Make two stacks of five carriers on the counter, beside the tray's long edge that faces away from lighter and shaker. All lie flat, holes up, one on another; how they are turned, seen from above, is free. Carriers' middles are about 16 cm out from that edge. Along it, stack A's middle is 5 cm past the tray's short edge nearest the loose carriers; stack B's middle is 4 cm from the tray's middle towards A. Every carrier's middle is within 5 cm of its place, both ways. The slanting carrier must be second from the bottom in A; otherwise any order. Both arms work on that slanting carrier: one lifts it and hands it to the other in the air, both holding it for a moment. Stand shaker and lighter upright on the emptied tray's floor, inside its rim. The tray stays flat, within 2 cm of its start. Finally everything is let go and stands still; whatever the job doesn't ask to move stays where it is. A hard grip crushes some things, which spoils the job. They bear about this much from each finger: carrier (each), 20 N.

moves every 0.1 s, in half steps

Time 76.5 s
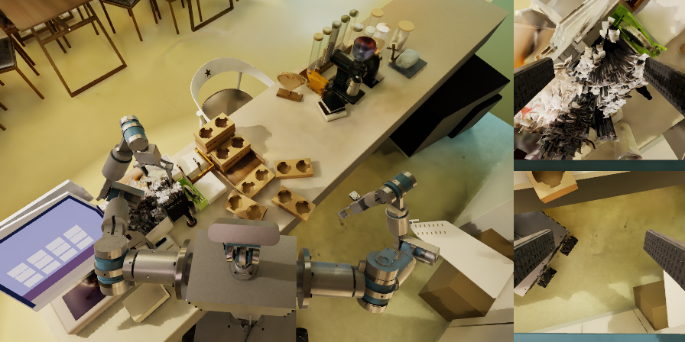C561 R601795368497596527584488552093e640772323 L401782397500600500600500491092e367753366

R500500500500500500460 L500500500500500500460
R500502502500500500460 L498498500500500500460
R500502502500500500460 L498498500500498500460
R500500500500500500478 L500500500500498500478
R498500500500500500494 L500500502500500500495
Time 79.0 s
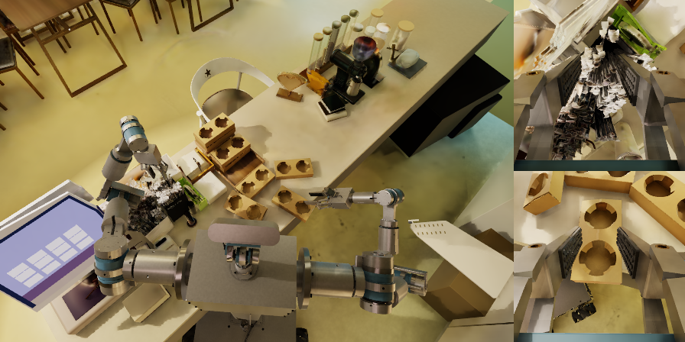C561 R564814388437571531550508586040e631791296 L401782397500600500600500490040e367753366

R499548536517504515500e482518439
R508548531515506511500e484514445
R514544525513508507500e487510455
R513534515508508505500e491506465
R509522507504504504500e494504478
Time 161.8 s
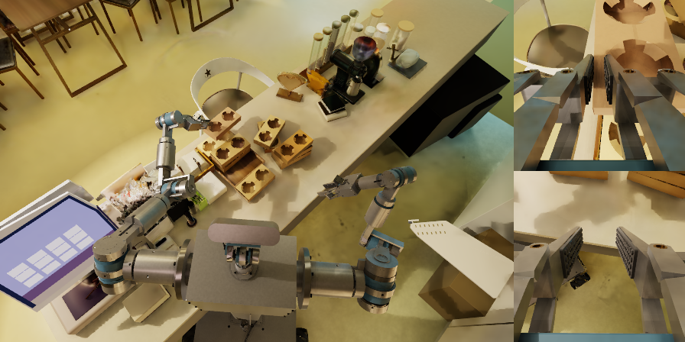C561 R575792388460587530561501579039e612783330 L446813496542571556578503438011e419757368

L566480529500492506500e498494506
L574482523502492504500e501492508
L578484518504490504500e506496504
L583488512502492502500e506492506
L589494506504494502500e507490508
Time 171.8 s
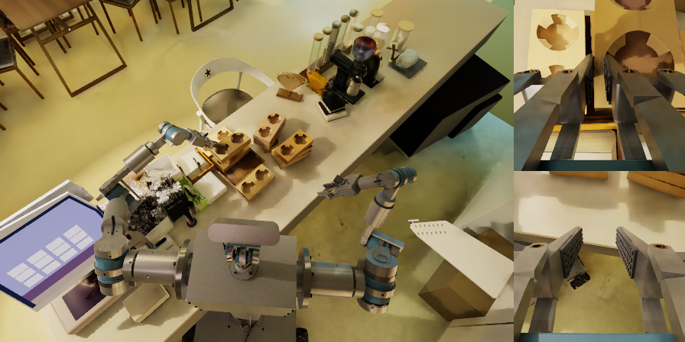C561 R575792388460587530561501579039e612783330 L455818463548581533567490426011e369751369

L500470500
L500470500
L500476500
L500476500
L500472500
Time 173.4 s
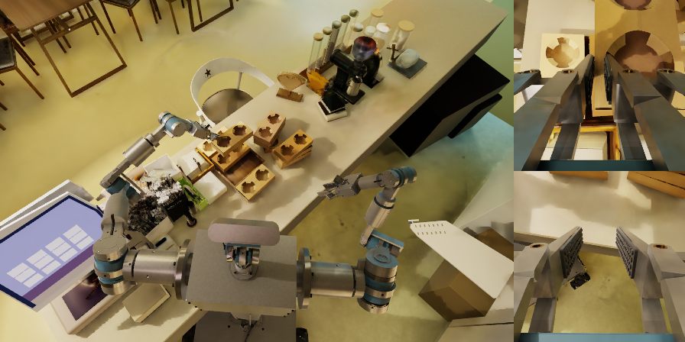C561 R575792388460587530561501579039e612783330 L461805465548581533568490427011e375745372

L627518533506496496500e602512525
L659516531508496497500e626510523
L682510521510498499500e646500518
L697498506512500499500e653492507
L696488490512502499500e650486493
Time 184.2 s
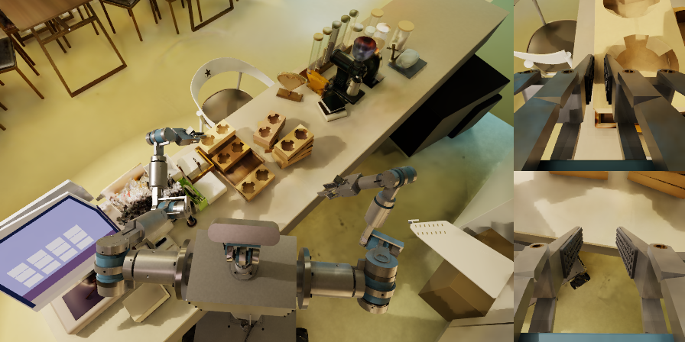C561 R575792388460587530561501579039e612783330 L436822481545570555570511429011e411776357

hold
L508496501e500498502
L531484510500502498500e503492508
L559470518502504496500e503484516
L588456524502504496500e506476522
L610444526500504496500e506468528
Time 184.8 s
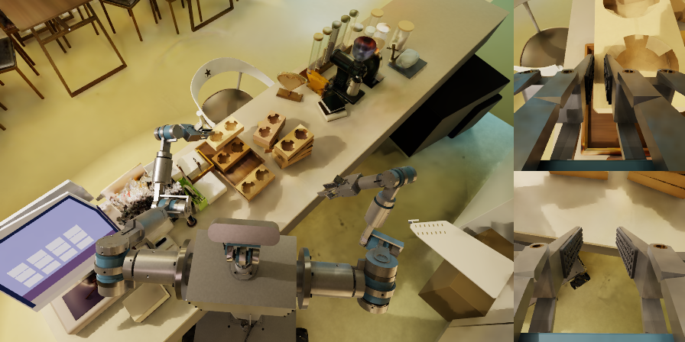C561 R575792388460587530561501579039e612783330 L450817484548570554569509428011e411772360

L628440521500506496500e508460533
L636440516500506496500e512454533
L639444508e515448535
L637448502498502498500e515444535
L626458495e519438535
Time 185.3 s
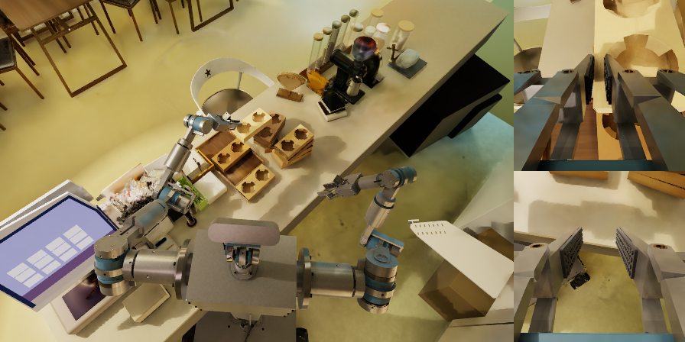C561 R575792388460587530561501579039e612783330 L486803486551569551567504426011e415759369

L610464496498498502500e520434531
L594476495498494504500e522432528
L574478499500492506500e522432524
L554484504500490506500e522434521
L535484512502488506500e523436516
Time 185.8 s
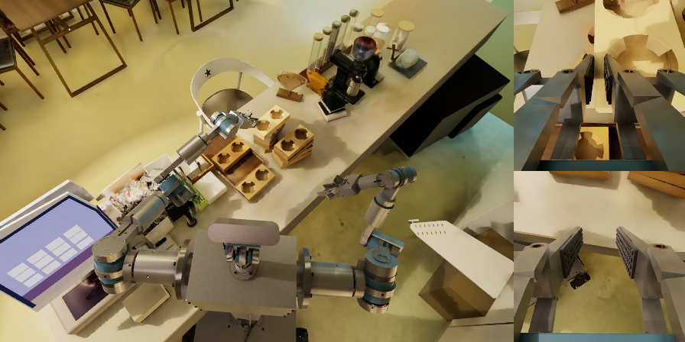C561 R575792388460587530561501579039e612783330 L507798486545572553573505432011e420742375

L519484517504486506500e521444511
L508484522504486506500e521450507
L500482524506488504500e518456505
L498482522506488502500e512466503
L495486518504492502500e510474501
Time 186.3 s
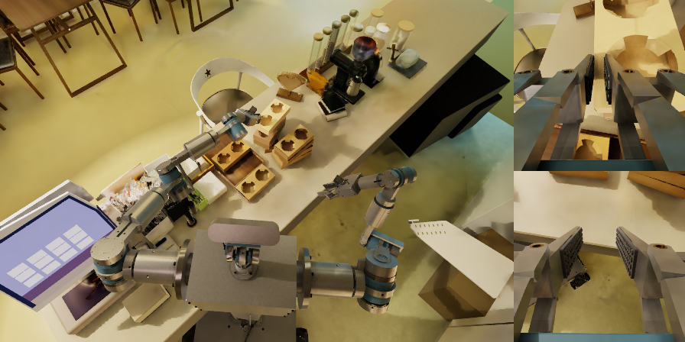C561 R575792388460587530561501579039e612783330 L508795491536571561580510441011e424731377

L495490512e506484500
L500494504e502494500
hold
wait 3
L500512500
L500524500
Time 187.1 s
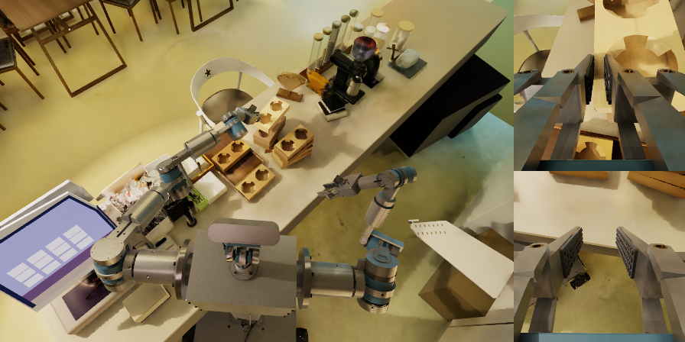C561 R575792388460587530561501579039e612783330 L508794492535570562581510442011e425730377

L500526502502498500500
L500530500e509536491
L500530500e513538489
L502526498
L500526498
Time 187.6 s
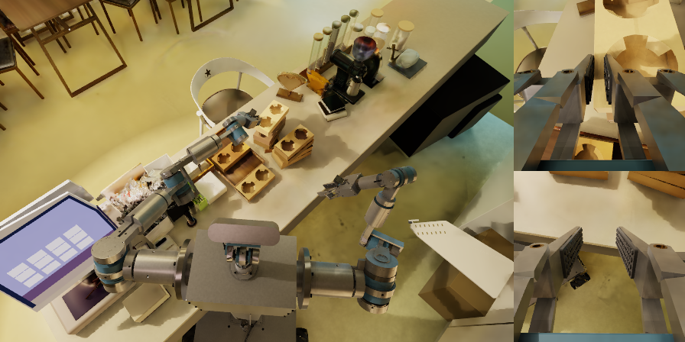C561 R575792388460587530561501579039e612783330 L507801492535570563581511443011e427736375

L500528500
L500530500
L500528500
L500530498
L502524500e509516491
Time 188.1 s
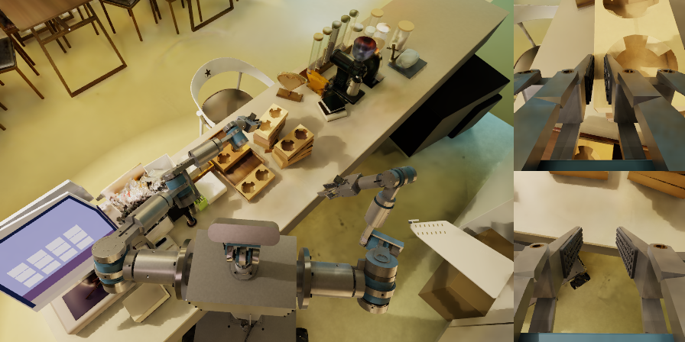C561 R575792388460587530561501579039e612783330 L507808493534570563581511443011e428739374

L502516500
L502510498
L500510500500500500511
L500510500500500500511
L500506500500500500528
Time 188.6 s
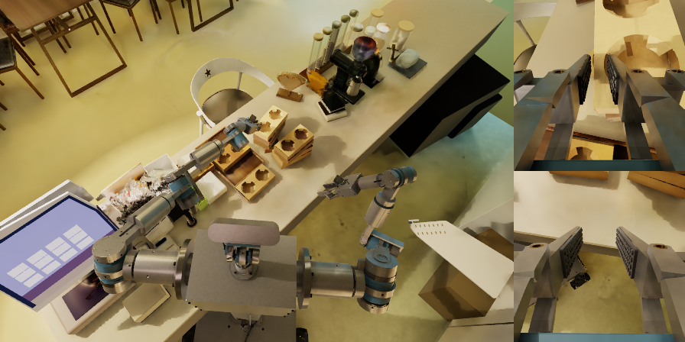C561 R575792388460587530561501579039e612783330 L507811493534570563581511443023e430740373

L500502500500500500522
L500500500500500500513
hold
hold
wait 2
L498488498
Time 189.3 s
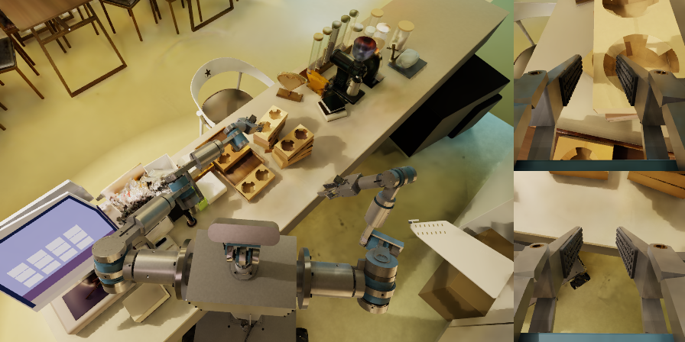C561 R575792388460587530561501579039e612783330 L508811492535570563581511443039e430740373

L498476494
L496474494
L494476496
L496472496
L496484498
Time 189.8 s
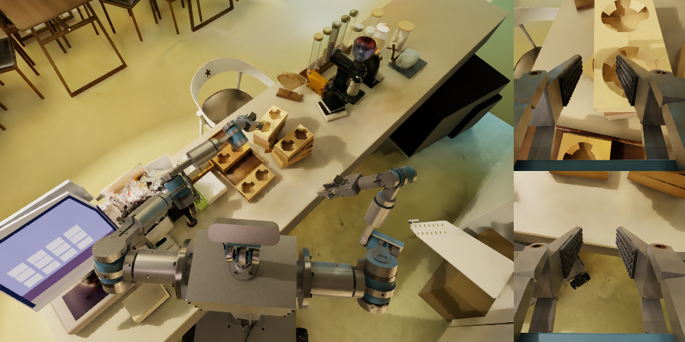C561 R575792388460587530561501579039e612783330 L508804491535570563581511443039e426741374

L498484500
L498476500
L500470500
L500472500
L500470500
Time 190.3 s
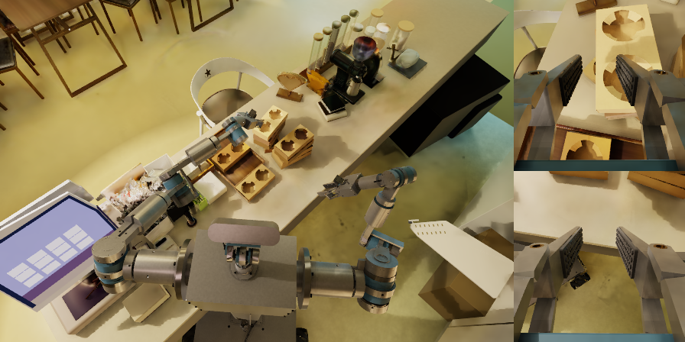C561 R575792388460587530561501579039e612783330 L507799491535570562581511443039e425739375

L500470500
L500470500
L500480500
L500492502
L500498500
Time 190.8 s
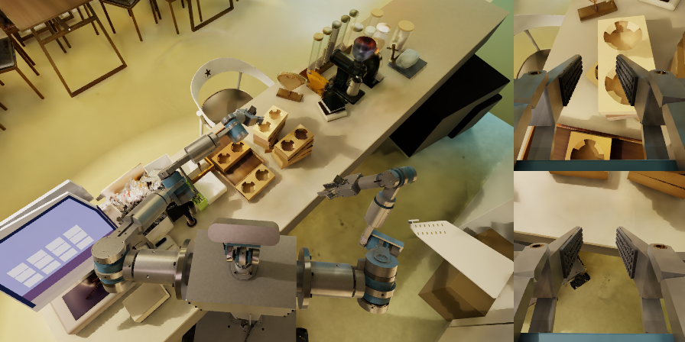C561 R575792388460587530561501579039e612783330 L507794491535570562581511443039e425737376

hold
hold
hold
hold
L496502500e498502500
L490508497496502500500e496508498
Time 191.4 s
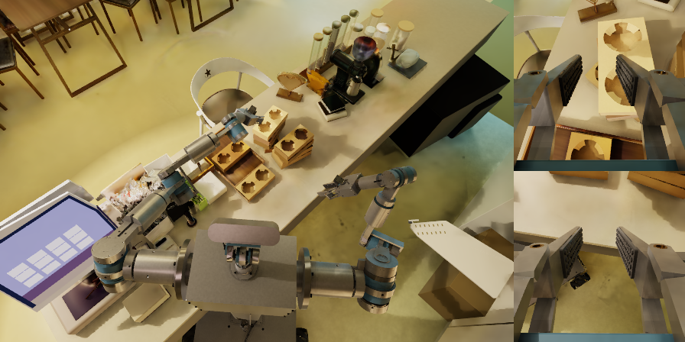C561 R575792388460587530561501579039e612783330 L507793491535570562581511442039e424738376

L479516493494504500500e494514498
L469522488490504499500e488524497
L461530483488506499500e486530495
L449536482486508499500e483534493
L440542478486510499500e483538489
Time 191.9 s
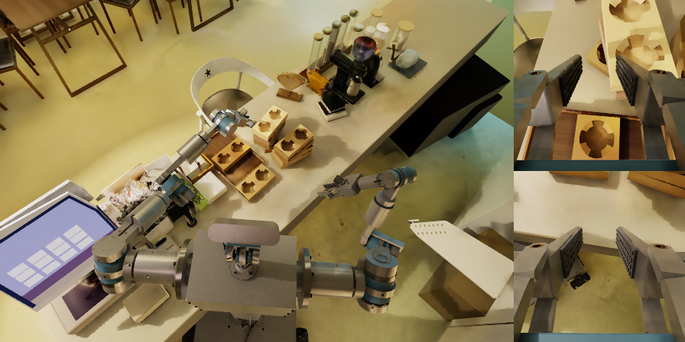C561 R575792388460587530561501579039e612783330 L498799488538575554577506437039e421744375

L434544473484510495500e483544487
L426550469483512493500e483546483
L421552466485512493500e483548481
L419556460487512491500e482550479
L421556456489512489500e484548477
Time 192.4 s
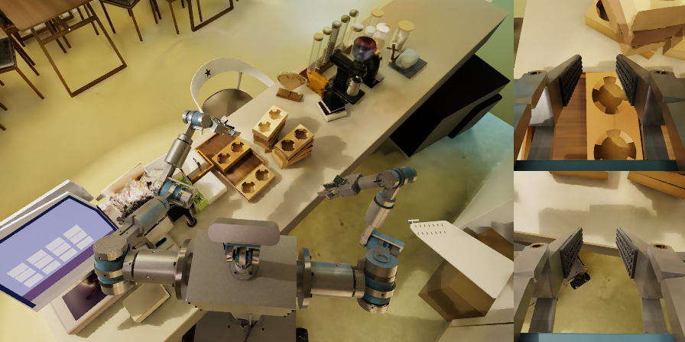C561 R575792388460587530561501579039e612783330 L476813478549578538568493427039e416757369

L422556453489510489500e486544477
L426552453491510489500e490538477
L432548453495508490500e492536476
L441542456497506490500e494534476
L451536461497506492500e495524482
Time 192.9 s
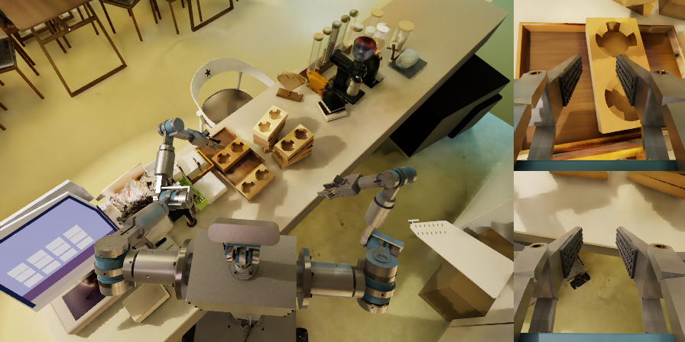C561 R575792388460587530561501579039e612783330 L459825467559575529560484421039e414766364

L466524472498504494500e495514488
L481514483e498508494
L491506493e500504496
hold
hold
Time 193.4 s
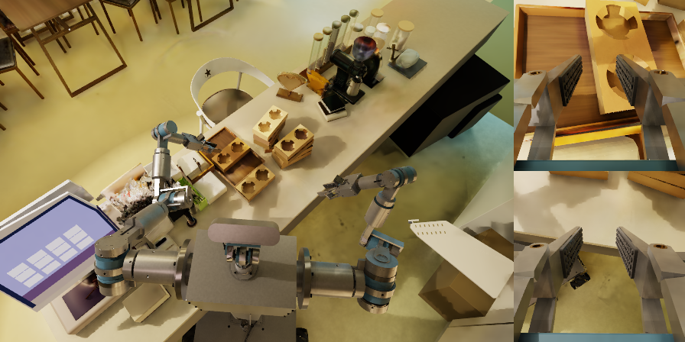C561 R575792388460587530561501579039e612783330 L455828464561574528559482421039e414769362

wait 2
L504510496500494498500
L507518489500490498500
L511524483498490498500
L507514489e495526480
L504518498e477520490
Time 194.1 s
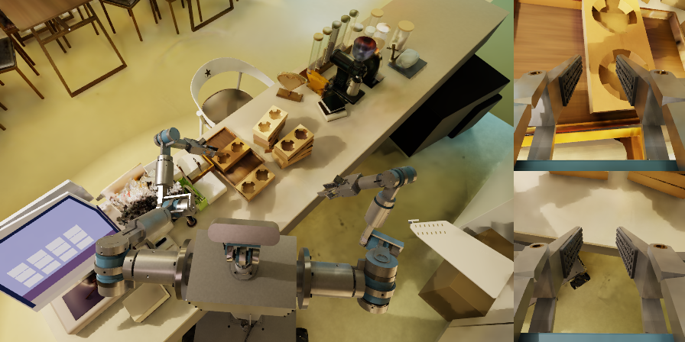C561 R575792388460587530561501579039e612783330 L456832461560574531563481425039e416774357

L500524502
L502526502
L502524502
L502518502e480510497
L502508502500500500495e482508497
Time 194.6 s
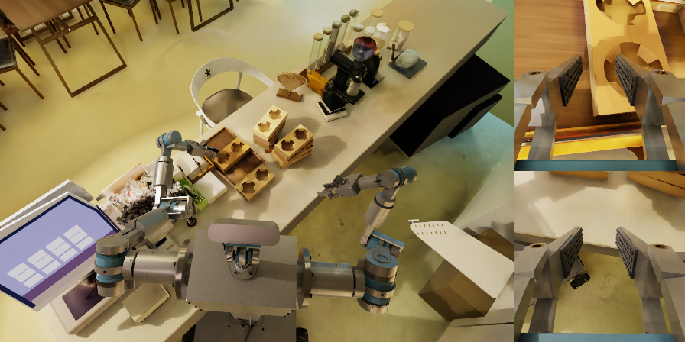C561 R575792388460587530561501579039e612783330 L457837462560574531563481425039e412775357

L498502500500500500495
L500500500500500500492
L500500500500500500492
L500500500500500500492
L500500500500500500492
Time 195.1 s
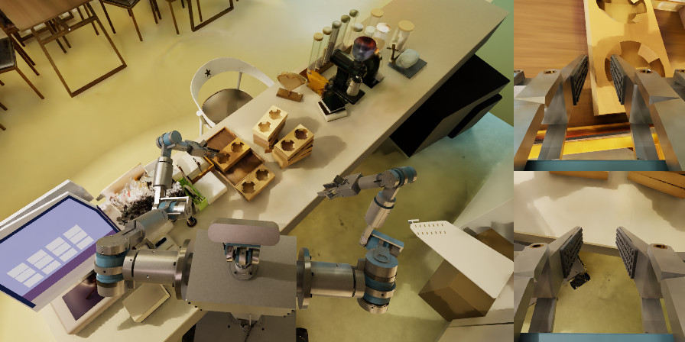C561 R575792388460587530561501579039e612783330 L457837462560574531563481425025e411776357

L500500500500500500492
L500500500500500500492
L500500500500500500492
L500500500500500500493
L500500500500500500494
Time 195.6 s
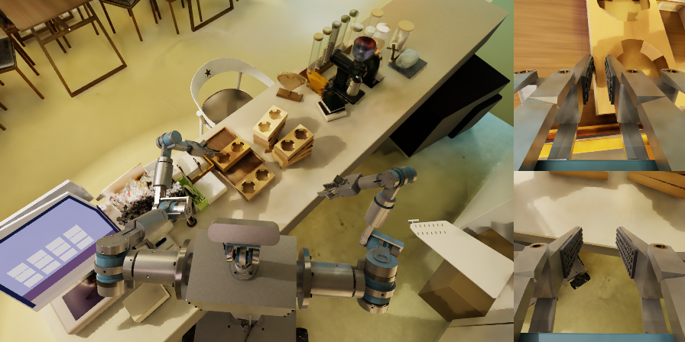C561 R575792388460587530561501579039e612783330 L457837462560574531563481425014e411776357

hold
hold
hold
L500488500500500500506
L500476500
L500472500
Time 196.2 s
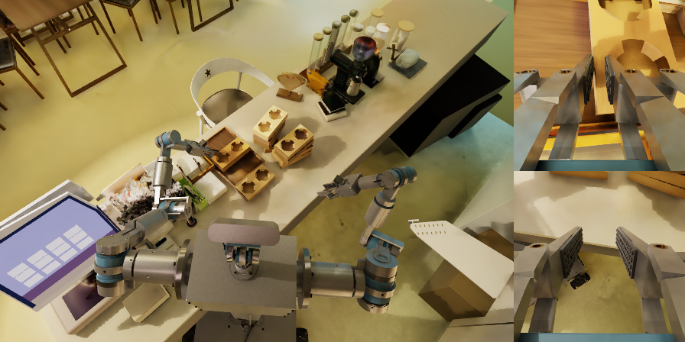C561 R575792388460587530561501579039e612783330 L456835462560574531563480425013e411776357

L500472500
L500470500e480504501
L500470500e476504502
L498482500
L500494500
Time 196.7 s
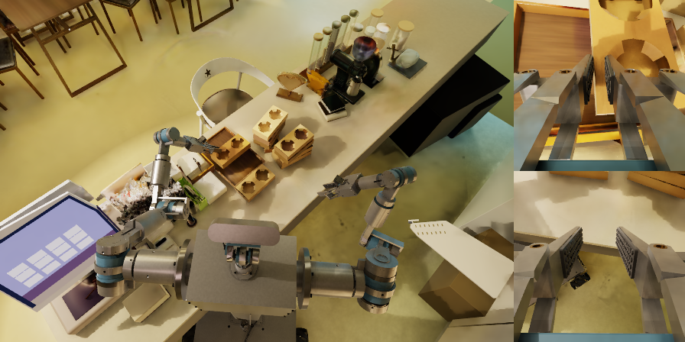C561 R575792388460587530561501579039e612783330 L457828462560574531563481425013e409775358

hold
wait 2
L502454504e503488510
L505356508e507456536
L500288504e510428553
L496326496e509438543
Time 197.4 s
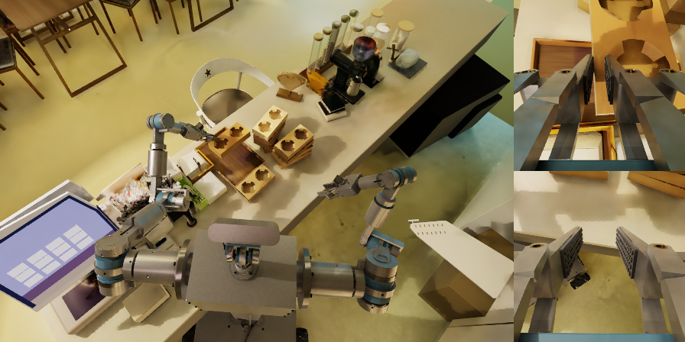C561 R575792388460587530561501579039e612783330 L457799462560574531563480425012e410767364

L498424496e503470520
L500486498
hold
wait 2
L508500503e500496502
L531498516498498502500e504490506
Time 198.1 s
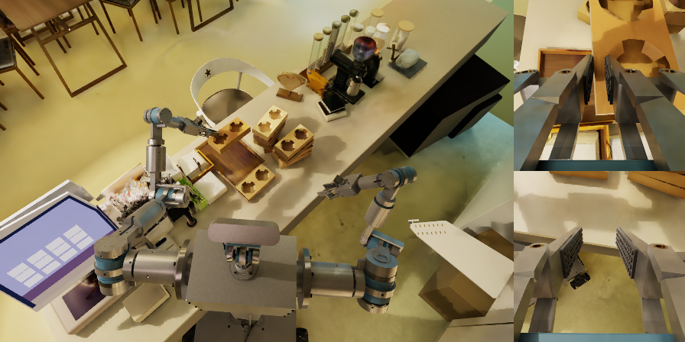C561 R575792388460587530561501579039e612783330 L458794462559574531563480425012e411763367

L560498530498494504500e509480511
L585498540500490504500e515474515
L603502545500488506500e519468517
L614504548502486506500e522458521
L614506550504484506500e526454520
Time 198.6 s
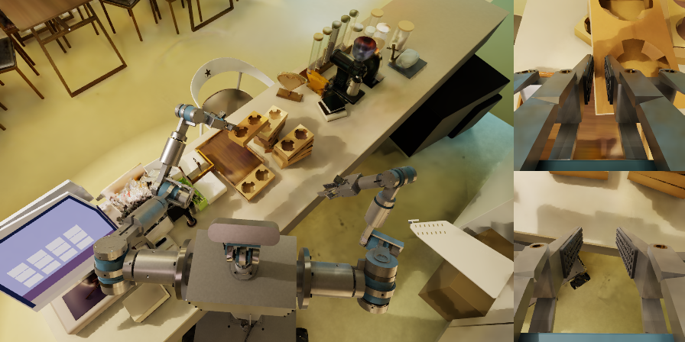C561 R575792388460587530561501579039e612783330 L483795473552577537573482434012e415755371

L608510548509482507500e528450520
L596510547513482507500e529450516
L580510546514482505500e529452514
L564504548514484503500e529452510
L547498545514488501500e529456508
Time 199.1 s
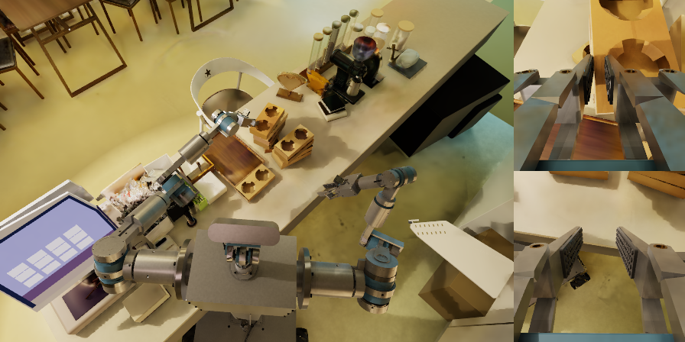C561 R575792388460587530561501579039e612783330 L505798486542574553584491446012e422743374

L535492538514490501500e522466504
L522494528512492501500e516478503
L513494517508496499500e508488501
L505496508e502496500
hold
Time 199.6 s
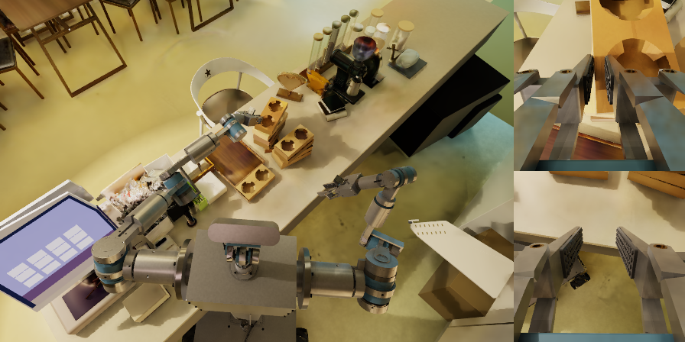C561 R575792388460587530561501579039e612783330 L509797491539570560586494450012e426738375

hold
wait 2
L498510496500500504500
L494520494500500506500
L496518498
L498514500
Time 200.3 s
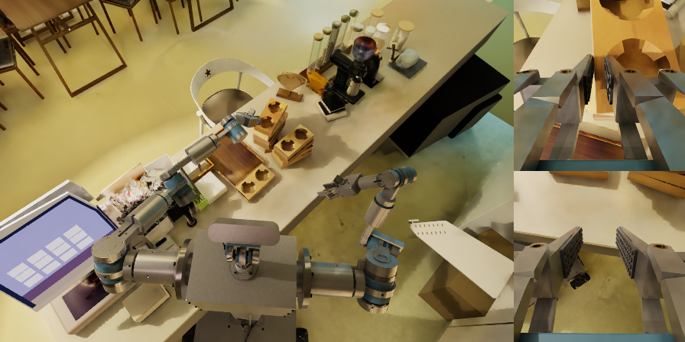C561 R575792388460587530561501579039e612783330 L508799490537571560586497450012e426739375

L500510502
L502508504
L502508502500500500514
L502508500500500500509
L500506500500500500528
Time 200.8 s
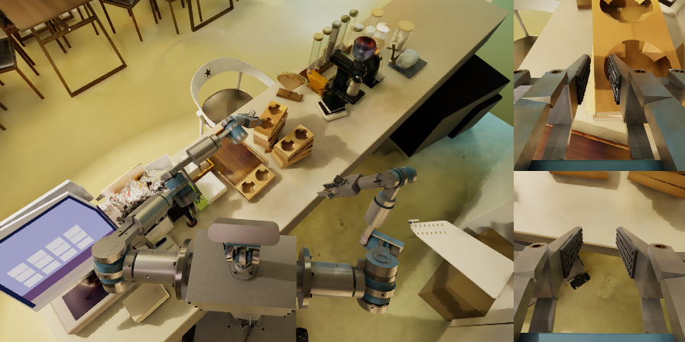C561 R575792388460587530561501579039e612783330 L509801491537571560586497450024e427738374

L500502500500500500522
L500500500500500500514
hold
hold
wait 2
L498488498
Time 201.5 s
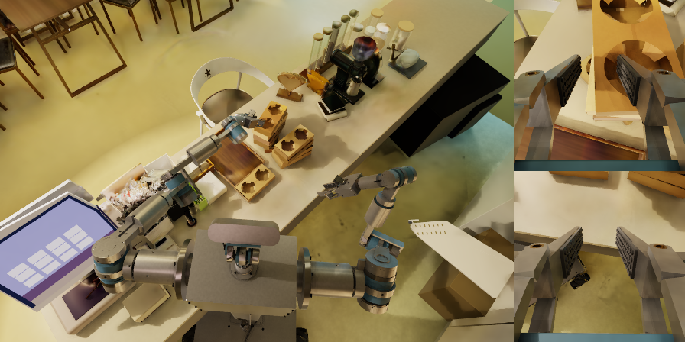C561 R575792388460587530561501579039e612783330 L509801491538571560586497450041e427738375

L496478496
L498474494e484490507
L496472494e484488507
L496470496
L498484498
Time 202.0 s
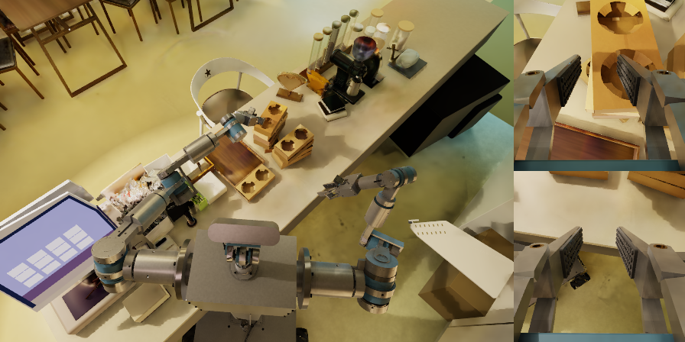C561 R575792388460587530561501579039e612783330 L508795489538571560586497449041e424737376

L500486500
L500480500
L500484500
L500496500
hold
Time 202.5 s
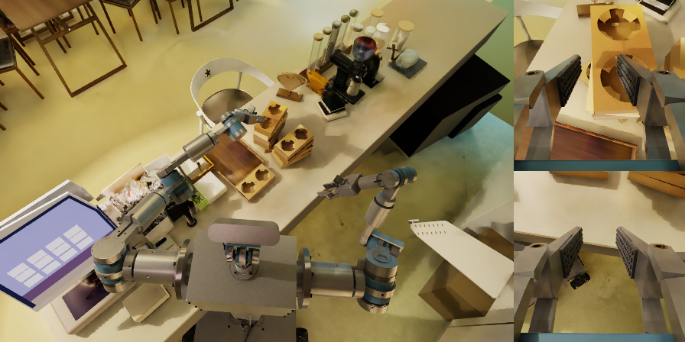C561 R575792388460587530561501579039e612783330 L508792489538571560586497449041e423736376

hold
L496494496e496500500
L485478491498502500500e482504503
L467458488e468510506
L447440484e456516505
L430428481500498502500e448518506
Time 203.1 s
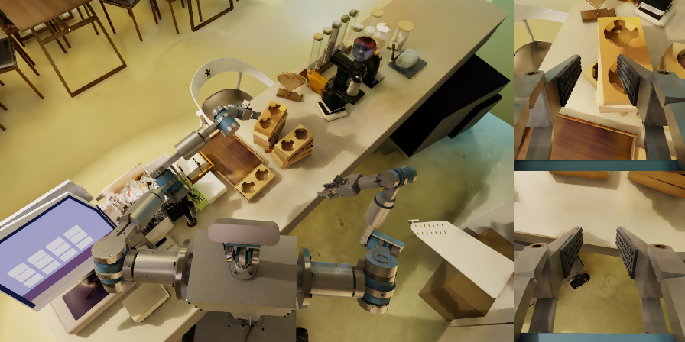C561 R575792388460587530561501579039e612783330 L500780486538571559586497449041e416739377

L416426480500496504500e446516504
L416428480502498504500e450514502
L427442483504498502500e458514501
L451466489e472510500
L480488495e490502501
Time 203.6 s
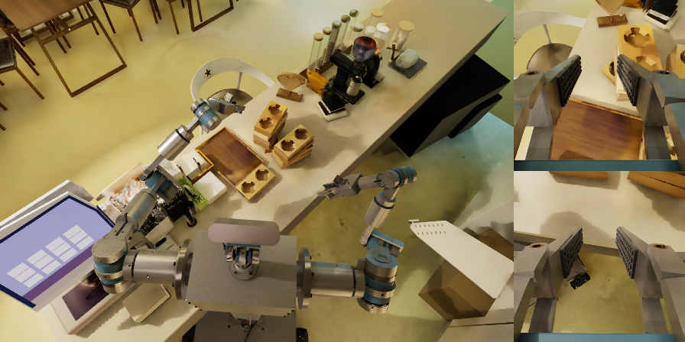C561 R575792388460587530561501579039e612783330 L484766482536570562587499450041e405742378

L496498500
hold
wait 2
R492502507e496502498
R472512524500502506500e484510495
R445524546503504510500e465520490
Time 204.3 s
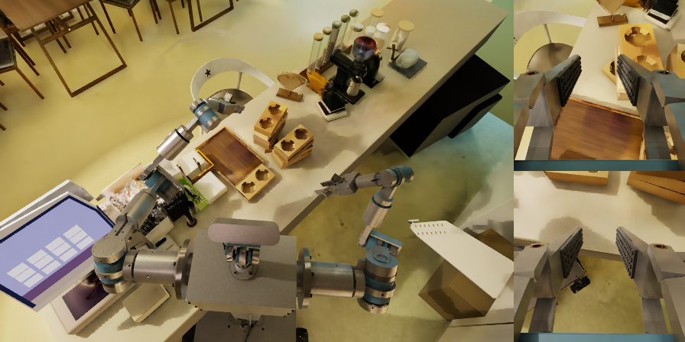C561 R571793392458585531562502579039e609785330 L483766482536570562587500450041e405742378

R422538562501506512500e447526488
R403552573501508514500e433528485
R387564578503510512500e424530477
R377574575503510510500e418528474
R371580567503508508500e412524470
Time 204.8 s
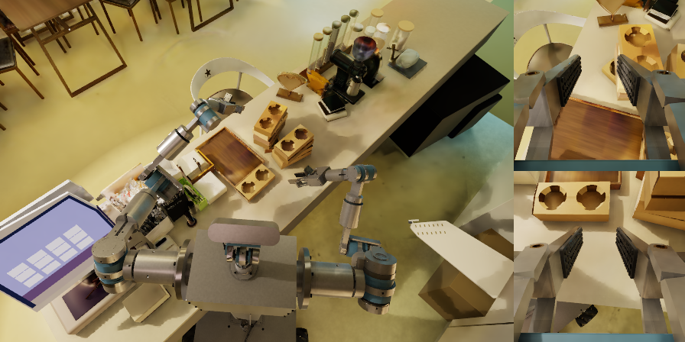C561 R543809411452580537568507573039e591792324 L483766482536570562587500450041e405742378

R368582558504508506500e411520466
R367578546508506503500e415516462
R374570533508504501500e419512462
R385558522508502499500e427506467
R403542513510500499500e442502470
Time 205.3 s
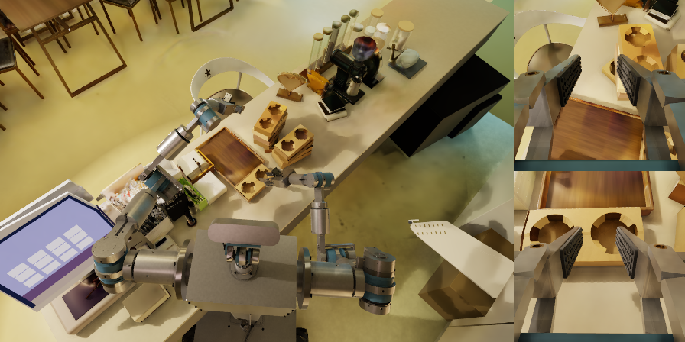C561 R511827422452576545571503571039e571795316 L483766482536570562587500450041e405742378

R426528505508498499500e456500475
R456516501e475498488
R482506501e490500497
hold
hold
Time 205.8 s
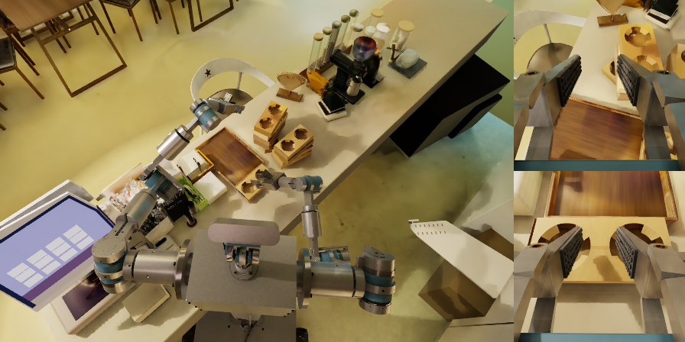C561 R503831422452575546570501571039e566795313 L483766482536570561587500450041e405742378

hold
hold
R500510500500502498517
R500520500500502498517
R498526502500500500511
R496528502e524508500
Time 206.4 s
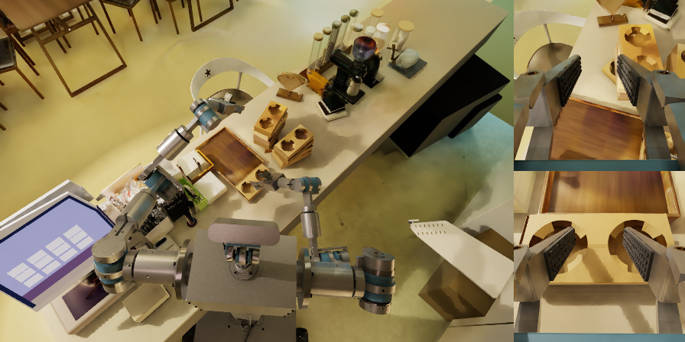C561 R503834422453575546571501571055e566796312 L483766482536570561587500450041e405742378

R496526502e528508504
R500524504
R500516502
R500508500500500500495
R500502500500500500495
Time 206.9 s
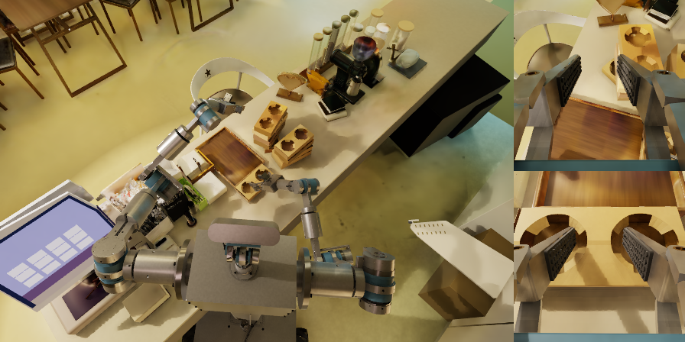C561 R502838423453575546571501571052e569796312 L483766482536570561587500450041e405742378

R498500500500500500492
R498500500500500500492
R500500500500500500492
R500500500500500500492
R500500500500500500492
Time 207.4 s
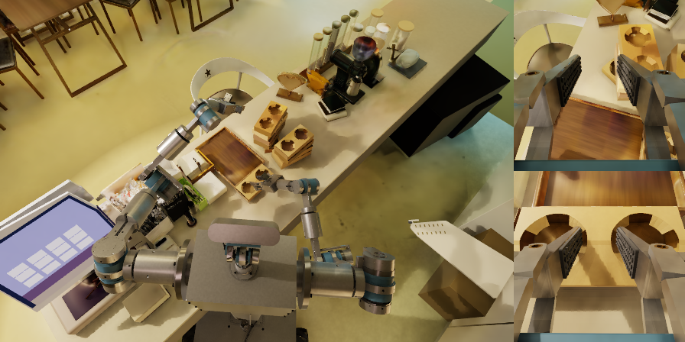C561 R502838423453575546571501571038e569796312 L483766482536570561587500450041e405742378

R500500500500500500492
R500500500500500500492
R500500500500500500492
R500500500500500500492
R500500500500500500493
